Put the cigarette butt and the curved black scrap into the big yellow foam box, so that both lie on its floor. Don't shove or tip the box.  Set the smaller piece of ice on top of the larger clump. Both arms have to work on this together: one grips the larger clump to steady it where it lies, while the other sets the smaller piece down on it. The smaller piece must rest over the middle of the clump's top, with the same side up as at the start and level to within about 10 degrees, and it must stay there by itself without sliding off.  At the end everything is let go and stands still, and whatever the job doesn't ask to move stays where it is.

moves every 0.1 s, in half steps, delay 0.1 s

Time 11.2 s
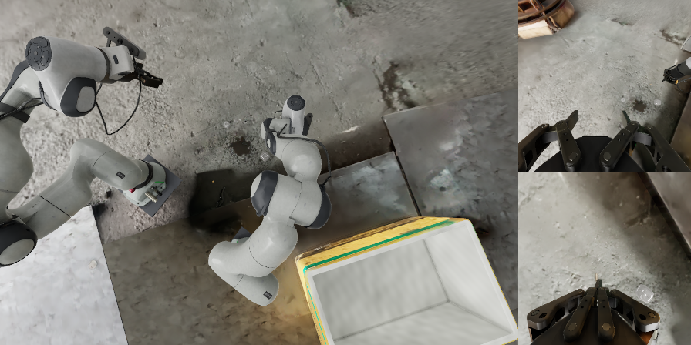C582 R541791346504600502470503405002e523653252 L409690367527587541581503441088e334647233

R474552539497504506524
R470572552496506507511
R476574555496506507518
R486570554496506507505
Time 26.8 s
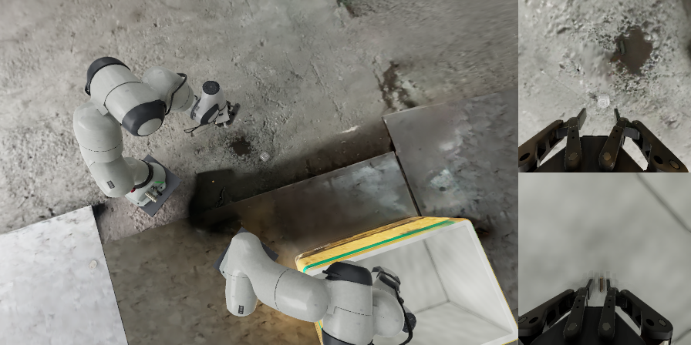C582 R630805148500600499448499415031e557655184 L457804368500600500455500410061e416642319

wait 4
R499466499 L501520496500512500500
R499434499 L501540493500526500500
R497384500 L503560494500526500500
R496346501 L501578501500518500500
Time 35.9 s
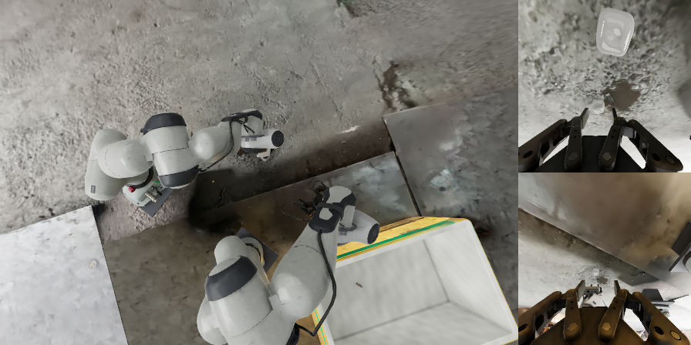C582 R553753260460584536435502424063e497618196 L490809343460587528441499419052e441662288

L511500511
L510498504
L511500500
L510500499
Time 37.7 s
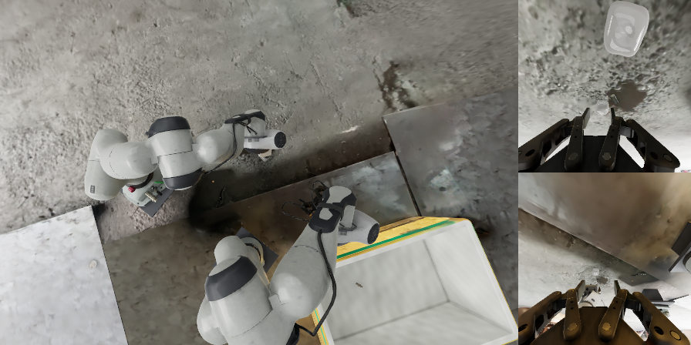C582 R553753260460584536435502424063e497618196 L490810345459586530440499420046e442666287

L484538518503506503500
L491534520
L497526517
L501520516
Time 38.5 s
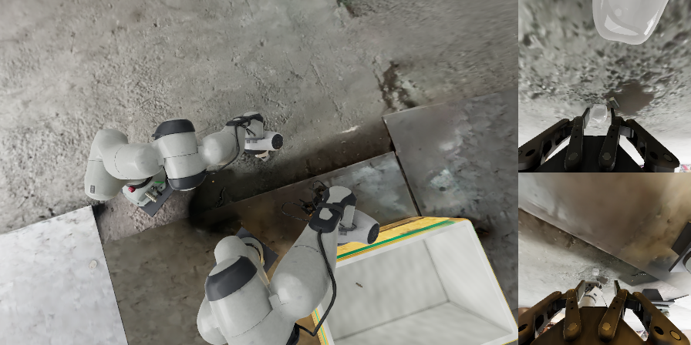C582 R553753260460584536435502424063e497618196 L486816347457584532440499420045e444670287

L504508510
L504506510
L504506510
L503506509
L501506504499500499460
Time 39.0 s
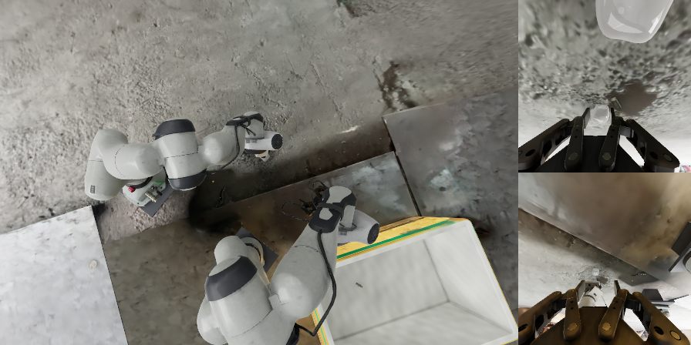C582 R553753260460584536435502424063e497618196 L486817349458585533439500421044e444670287

L501504499499500499460
L501502496499500499460
L501502493499500499465
L500502492499500499465
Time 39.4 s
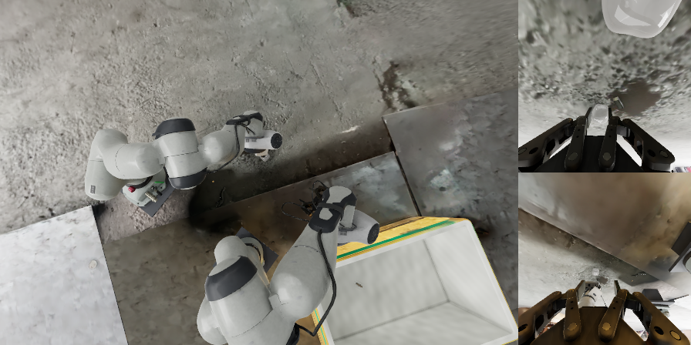C582 R553753260460584536435502424063e497618196 L487817349458585533438500421036e444670288

L500502492499500499465
L500502492
L500502492
L500502492
L499502493
L497502494
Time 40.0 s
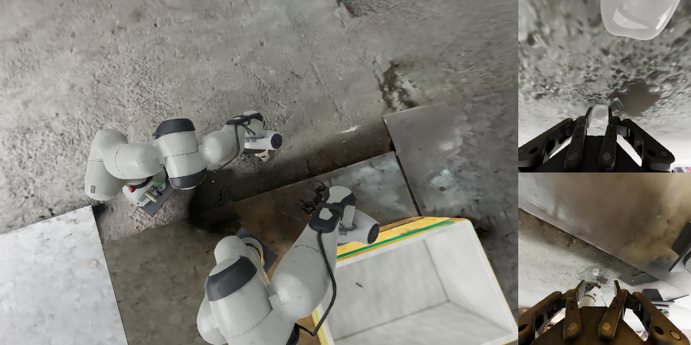C582 R553753260460584536435502424063e497618196 L487817349459585533438500422036e444670288

L497502494
L496502496
L496502496
L496502496
L496502496
L496502496
L496502496
L496502496
L496502496
L496502496
L496502496
L496502496
L496490496
L496480496497498497490
L496460496487498484490
L494440497478498474490
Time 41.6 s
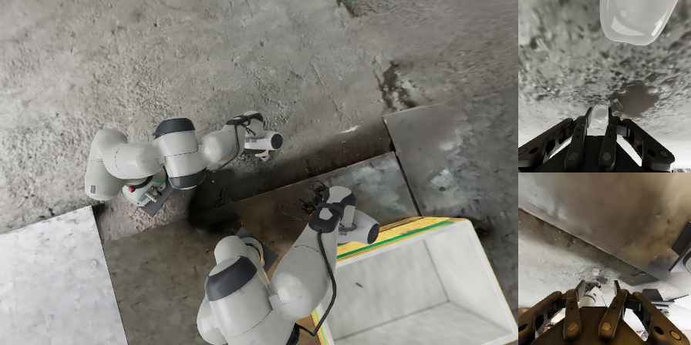C582 R553753260460584536435502424063e497618196 L489817348461586532438501422036e443667290

L492420491468498464490
L489404483461496457490
L489414474456498456490
L486430469456498456490
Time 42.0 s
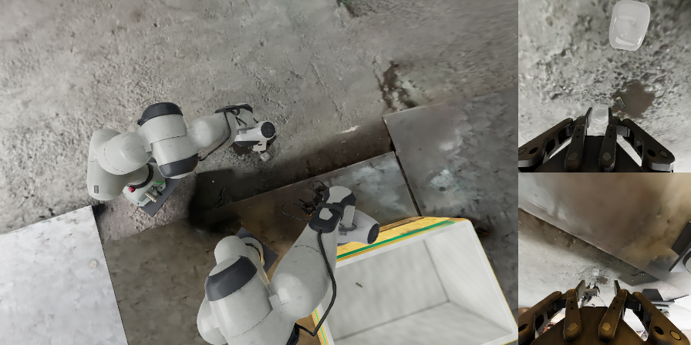C582 R553753260460584536435502424063e497618196 L492809348481597517437502422036e436657298

R490520518503502503500 L486450466456500456490
R479538538504502504500 L487468467458502457490
R463566565506504509500 L489478469459502459490
R454594582506504511500 L492484472459502459490
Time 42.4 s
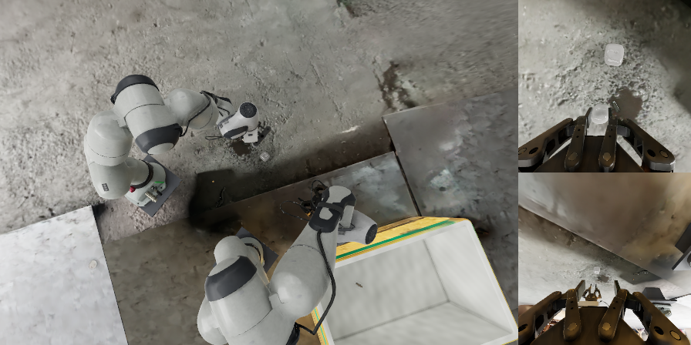C582 R549755266459581542433504426063e500619199 L495803343509599493436500424036e422648317

R449616593504504513506 L495488472459502459490
R449628596503504514506 L497492472459502459490
R450630597504504516507 L499500470459502459490
R456628603504504516500 L504510467456502459490
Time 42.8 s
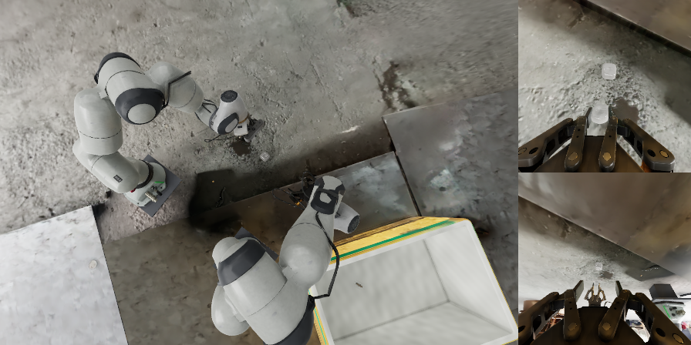C582 R540768277456577546430503428069e508622208 L496799340528593476433500425036e410649334

R460626607506504514500 L509516463455502457490
R460626610506506514500 L516520459454502456490
R454628610506506514505 L519520456452502454490
R450628609507506516505 L523518452449502454490
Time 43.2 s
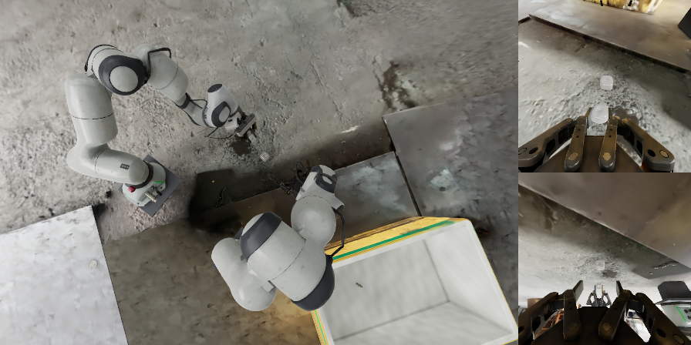C582 R532782291453572551428502431070e519630223 L496798338546579459431502427036e392661352

R450626600504502510500 L527514451449502454490
R450622592501500507500 L531510452451502456490
R460602573 L529510455458502463490
R467582561 L524510456465504470490
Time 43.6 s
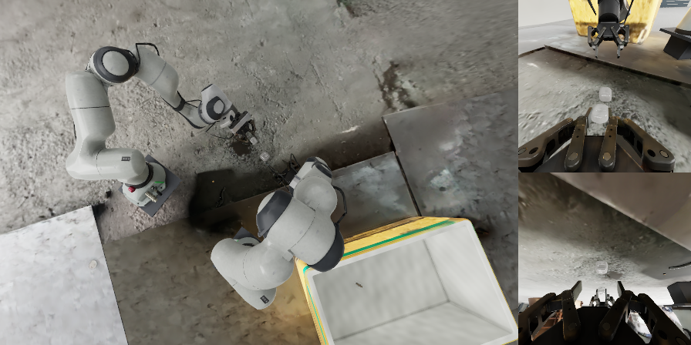C582 R524796303450569553427500432075e527640235 L498798336560558445431502427036e378678364

R481556541 L516510459475504483490
R493536527 L510508462482504490490
R498526518 L503508463487506496490
R499520513 L497506463490506499490
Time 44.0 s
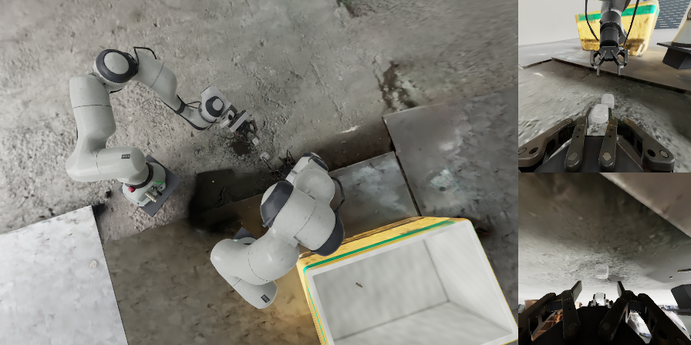C582 R522801306450568553427500431075e529645240 L501799335565549442432503427036e373688367

R497520511 L495508463490506501490
R497522511 L492510463490506501490
R496520510 L490514467491504503490
R497518508 L493516476494504503490
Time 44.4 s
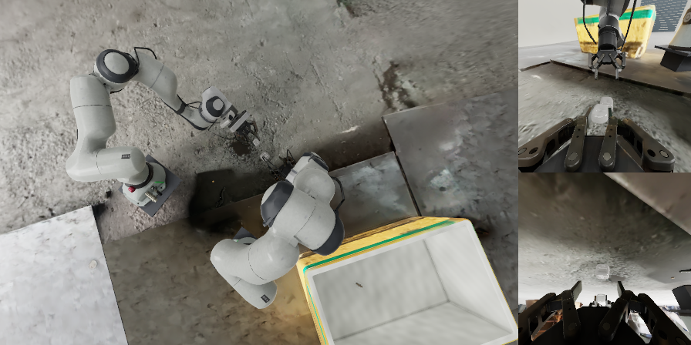C582 R522802307450569553427500432075e529646240 L501798332564547439431502428036e373689367

R497514506 L493514484
R500506503 L497510491
hold
R501496499 L501500504
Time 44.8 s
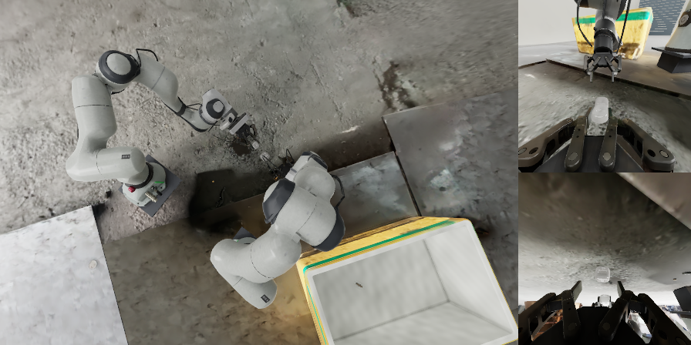C582 R521804308450569553427499432075e530648242 L500800330563546438430500429036e373690367

R501494499 L501500507
R501494499 L500500506
R501494499
R501494499
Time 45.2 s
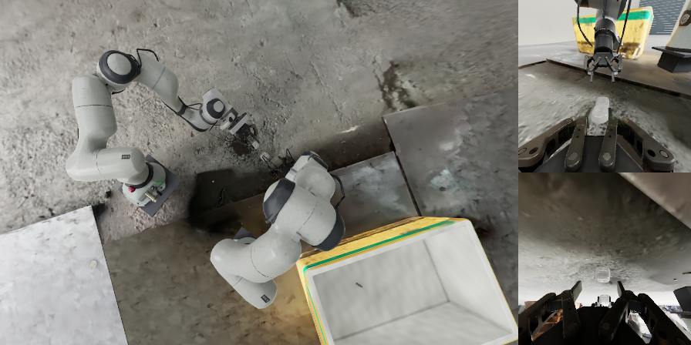C582 R522804308450569553427499432075e530648242 L501800330563547438430500429036e374690367

R501494499
R500494497
R499494499
R499494499
R499494499
R489506508
R477518517
R467536527
R459554535
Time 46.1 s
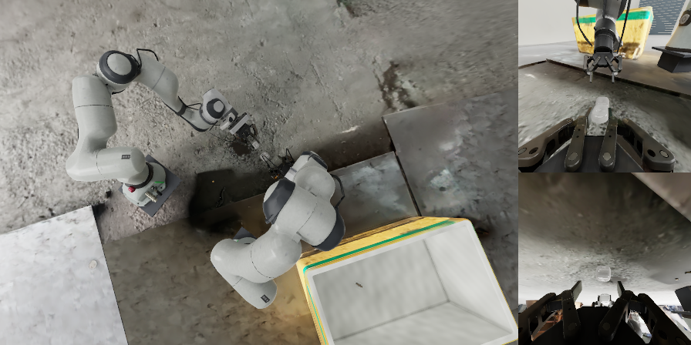C582 R520804310450568554426500432075e530649243 L501800330563547438430500429036e374690367

R457566537
R460574539
R469570534
R477562528
